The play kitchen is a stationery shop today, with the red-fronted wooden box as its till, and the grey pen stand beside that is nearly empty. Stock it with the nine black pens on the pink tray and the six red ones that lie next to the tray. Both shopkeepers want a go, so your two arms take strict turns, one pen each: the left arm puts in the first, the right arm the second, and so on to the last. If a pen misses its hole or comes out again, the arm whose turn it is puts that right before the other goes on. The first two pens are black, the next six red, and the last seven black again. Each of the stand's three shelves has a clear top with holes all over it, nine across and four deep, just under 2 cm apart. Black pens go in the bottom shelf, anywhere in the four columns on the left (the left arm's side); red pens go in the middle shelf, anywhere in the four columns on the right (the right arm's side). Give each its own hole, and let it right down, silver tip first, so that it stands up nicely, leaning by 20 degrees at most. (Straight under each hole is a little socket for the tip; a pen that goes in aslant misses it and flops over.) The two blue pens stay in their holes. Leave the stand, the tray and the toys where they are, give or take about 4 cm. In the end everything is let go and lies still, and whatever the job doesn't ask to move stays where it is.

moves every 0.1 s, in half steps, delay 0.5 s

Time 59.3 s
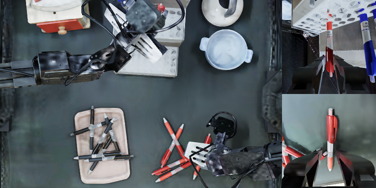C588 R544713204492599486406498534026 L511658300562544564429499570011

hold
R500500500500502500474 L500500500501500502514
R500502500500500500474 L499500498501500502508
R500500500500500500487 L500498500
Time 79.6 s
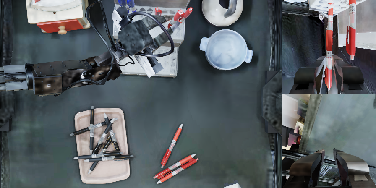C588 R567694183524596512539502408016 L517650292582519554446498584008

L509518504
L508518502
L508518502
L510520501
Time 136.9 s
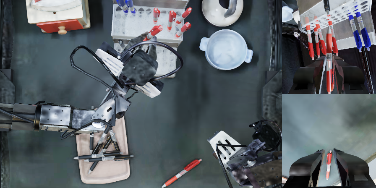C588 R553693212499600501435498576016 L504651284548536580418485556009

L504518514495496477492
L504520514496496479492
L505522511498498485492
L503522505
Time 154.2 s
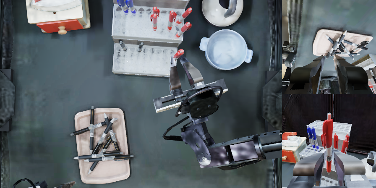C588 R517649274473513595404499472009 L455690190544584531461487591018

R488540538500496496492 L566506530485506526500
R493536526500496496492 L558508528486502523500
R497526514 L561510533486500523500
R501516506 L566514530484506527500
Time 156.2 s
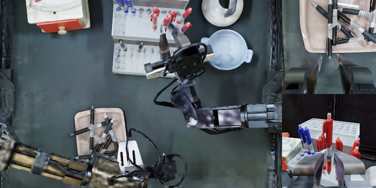C588 R512656292472514595404500472009 L488700205490599501488497599026

L507494503
L507494503
L506494506
L506494506
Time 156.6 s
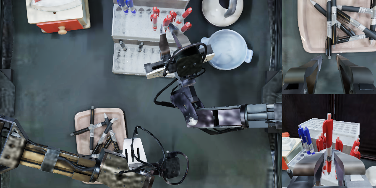C588 R512656292472514595404500472009 L489702205485599499489499599026

L505494504
L503496501
hold
hold
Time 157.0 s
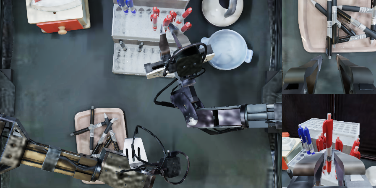C588 R512656292472514595404500472009 L489702206485599498488500599026

hold
hold
hold
hold
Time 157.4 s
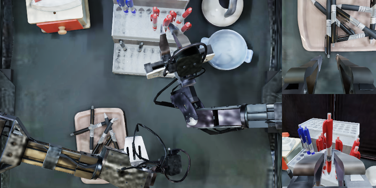C588 R512656292472514595404500472009 L490701206485599498488500599026

hold
R500514500501500497492 L491514501503502501500
R498528501501500494492 L485528502504502502500
R501524502 L483526503
R500522500 L485528502
R501524502 L487530501
R500528500 L488530500
R499524498 L486532497
R500518500 L486530500
R500516500 L486528500
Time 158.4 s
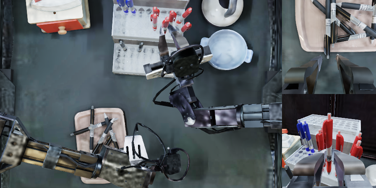C588 R512659292472515595404502472009 L490703206486599498488500599026

R500516500 L486528500
R500518500 L487530499
R501512502 L487526499
R500510500 L489524497501502502500
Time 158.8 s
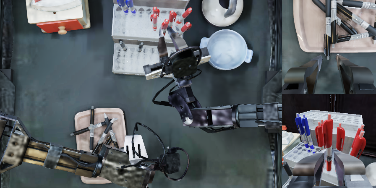C588 R512664292473515595404502472009 L490706206487599498487500599026

R500506500500500504492 L491522496
R500506500 L488520496
L487516499
L486516497
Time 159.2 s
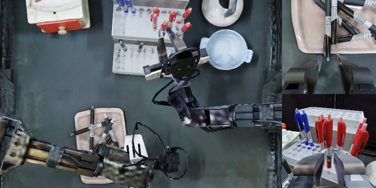C588 R512666292472515595404502472009 L490707206487599498487500599026

L485516498
L487516499
L487512499
L492510498
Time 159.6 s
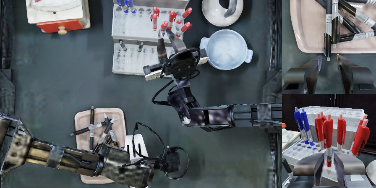C588 R512667292472514595404501472009 L491708206488599497487501599026

L497502499
L497504499
hold
hold
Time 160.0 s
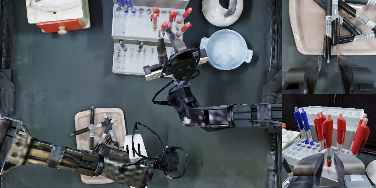C588 R512667292472514595404501472009 L489710206487599498488500599026

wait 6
R498498501500500500514 L500500500500500500474
R498498501500500500507 L498500501500500500474
L500500504500500500486
L501500502500500500488
L502500503500500500488
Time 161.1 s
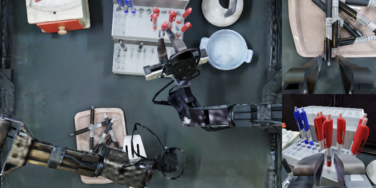C588 R512667292472514595404501472009 L489710206486599498488500599026

L499502503500498500488
hold
R502500485
R508500471
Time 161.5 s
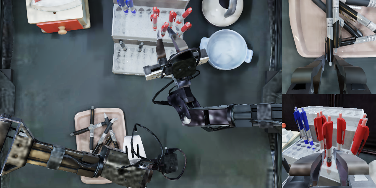C588 R512667292472514595404501472016 L489710206486599498489500599013

R508498467498498489500 L502486503
R508496471499498479500 L501472502
R508492479499496468500 L500446507503498493490
R506490480498496463500 L503418508504496483490
R500488486498496478500 L508422505501496483490
R498490485498496482500 L505422508502494477490
R499490487498494478500 L502416518506492472490
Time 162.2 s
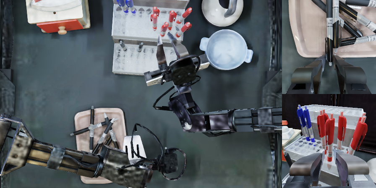C588 R512667288472515595404505471016 L488710206486599499489500599013

R496490486498494478500 L502410518507492470490
R497490483497494476500 L500412526508492467490
R496492482497492473500 L498414534511492465490
R496490482498494478500 L499424532509492469490
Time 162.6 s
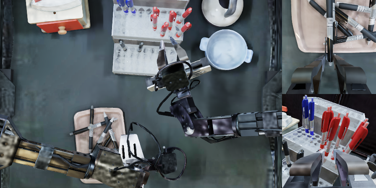C588 R514667286474521594409527469016 L488702209491600502486497599013

R496490482496492479500 L496428538509494469490
R494492480497492476500 L493430549509492466490
R496490482497492481500 L496436543509494469490
R494492480498492478500 L497442552509492469490
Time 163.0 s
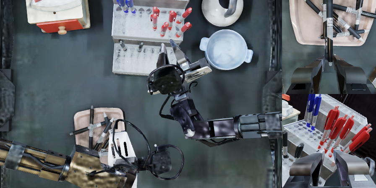C588 R514667284474525593416542466016 L487691213506600507481494598013

R493492478496490474500 L495444560510492468490
R496490482496490479500 L495450555509492469490
R494492480497490481500 L495452564509492469490
R495494477497488476500 L495454574510490468490
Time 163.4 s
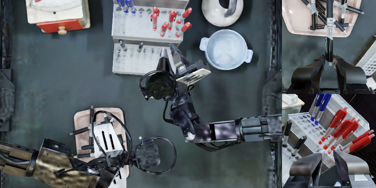C588 R514668281475530592428558462016 L485679222525596515475491597013

R494492480497490481500 L498460568508492471490
R492494476496488479500 L496464573510490470490
R494494475497486476500 L496466576510490468490
R493492478497488481500 L498468568510492470490
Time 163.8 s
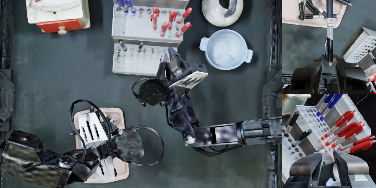C588 R514668279476535590442570458016 L483673231540589521471490595013

R492492476497488481500 L497472570510492470490
R493494474497486476500 L497472578512490466490
R492494476496488482500 L497478566511492472490
R493496474494486480500 L499482567512492471490
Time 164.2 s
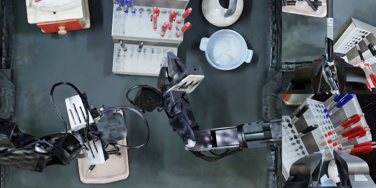C588 R514669276476540589460579454016 L482667243553579529464491593013

R492496472496482474500 L500480575514492465490
R492494476496486482500 L501484558510494475490
R493496474496486482500 L499488559513494475490
R492494472497482476500 L503488564513492468490
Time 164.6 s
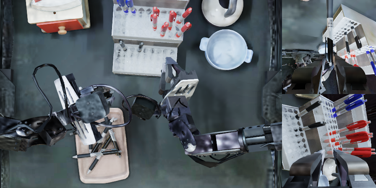C588 R514669273476543587475584452016 L481664253564569535458492590013

R490496466495478470500 L507490571517490463490
R490498461495476470500 L510492572520490464490
R490500461495474470500 L515498557522490467490
R490504461495474470500 L515504547521492470490
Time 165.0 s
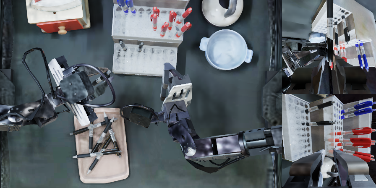C588 R514670270476548585495586450016 L480662264572554542452495588013

R490502461495472470500 L517502532517494475490
R492504460495472470500 L516500525513494480490
R492506460495472470500 L511500517510494489490
R488506458494472471500 L507500512506496494490
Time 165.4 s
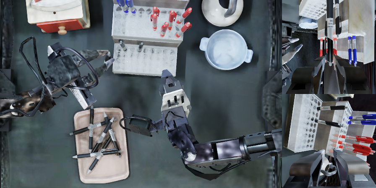C588 R513671264476554581524584451016 L481660276580531552445502584013

R489506460496470472500 L504500510
R489506460496470472500 L503502508
R488508458495468473500 L503502508
R490508457495468473500 L499502510
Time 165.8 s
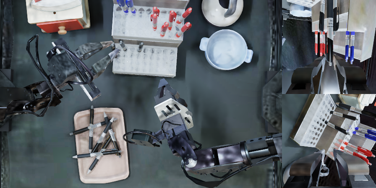C588 R512673260475559577547576456016 L484660279582517555444503582013

R488510455496466474500 L501500506
R490510457496468474500 L500500504
R488510455496466474500
R490508457496466474500
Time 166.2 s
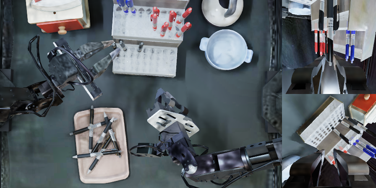C588 R511674253474566571572562468016 L484661280582515556443503582013

R490508457497464476500
R490512457497464476500
R488508455495464477500
R491510456495464477500
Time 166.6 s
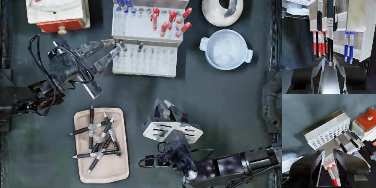C588 R510677247473571565587547485016 L484661280581515557442502582013

R490508454496462479500
R491510456496462479500
R488508455494460480500
R488508455496460482500
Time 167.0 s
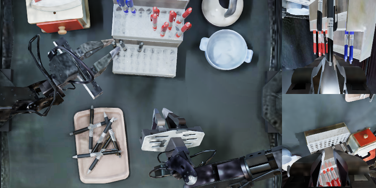C588 R509679242472575560594533503016 L484661280581515557442502582013

R488508455496460482500
R490506454497460483500
R492508453497460483500
R490508454497460483500
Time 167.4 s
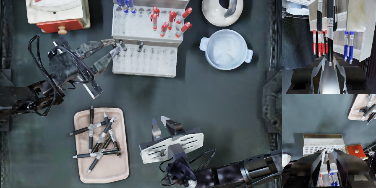C588 R509681236471580553595517525016 L484661280581515557442503582013

R491508456497458483500
R491506456498458485500
R491506456496458486500
R491506456497458488500
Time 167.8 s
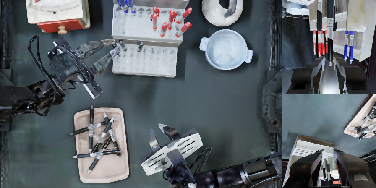C588 R507683229470584545586504551016 L484661280581515557442503582013

R491506456497458488500
R492506458498456489500
R491504456496456490500
R491504456496456490500
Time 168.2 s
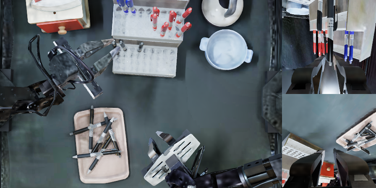C588 R507685223469588537569494572016 L484661280581515557442503582013

R493506459496458490500
R492504458497456492500
R493502459499458494500
R494502464497464495500
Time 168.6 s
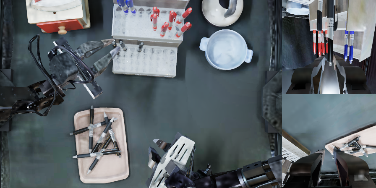C588 R506687218468590529546488588016 L484661280581515557442503582013

R494500468498472497500
R495500473498474497500
R496500472498472497500
R495498473497476499500
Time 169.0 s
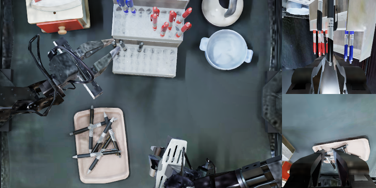C588 R505689213467592522524485596016 L484661280581515557442503582013

R497496476496480500500
R497498476497480499500
R498498482497486499500
R497496488497494499500
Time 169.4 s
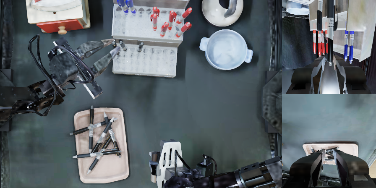C588 R505690210467593517504484599016 L484661280581515557442503582013

R500498488
R498494489
R498494489
R496494490
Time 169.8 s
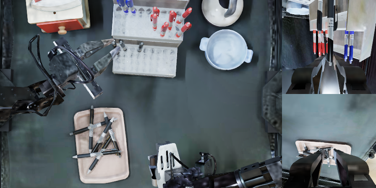C588 R504690207466593512492484598016 L484661280581515557442503582013

R497494492
R499496494
R500498496
hold
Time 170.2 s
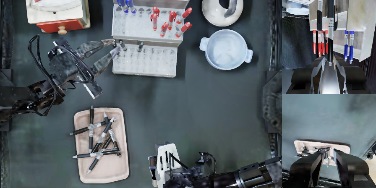C588 R504691207467594512490484598016 L484661280581515557442503582013

hold
hold
hold
hold
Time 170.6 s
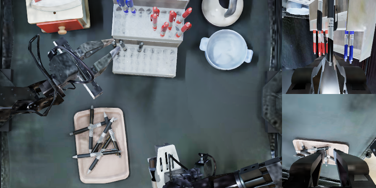C588 R504690205466594511490485598016 L484661280581515557442503582013

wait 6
R484502505498500501511 L498514501
R470502505496498500511 L498534501502500496490
R443506515491500501507 L499530498
R425508523489502502500 L494522499
R415516527489502502500 L493516497
R421522524489502502500 L494514499
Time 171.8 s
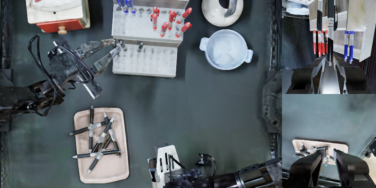C588 R504690205466594510489485598020 L484661280581514557442504582013

R435518517491502501500 L493516497
R447520514491500501500 L495512496
R457518510492500503500 L496510498
R463516512494502501500 L497506499
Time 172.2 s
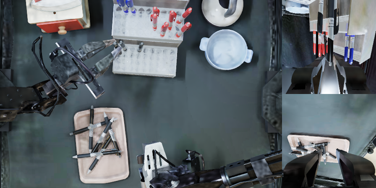C588 R495692206466594506488490599026 L485663281581511557442504581013

R469512510
R476508510497502502500
R480506510
R482506509
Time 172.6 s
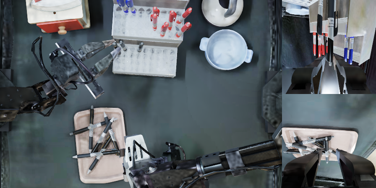C588 R484697208466594500487495599026 L484664281581512557442504582013

R482506509497500502500
R483506511
R481506512
R484502512
